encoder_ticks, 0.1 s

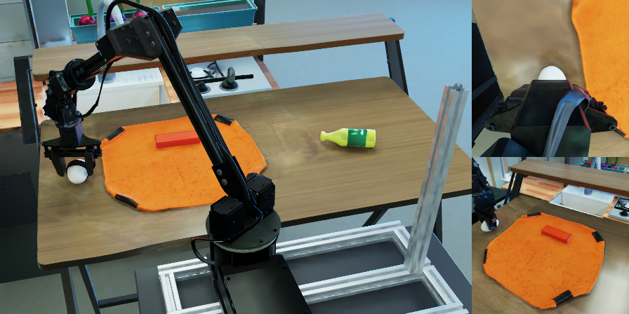R joints 34 35 -2 0 53 46, 332 214 28, 1 0 -100, -23 -97 0, 44. Camera -570 167 661, 79 -22 -58, -26 -96 0
2429,2451,2029,2048,2647,2573,44

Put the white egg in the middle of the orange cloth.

2427,2452,2033,2044,2646,2574,26
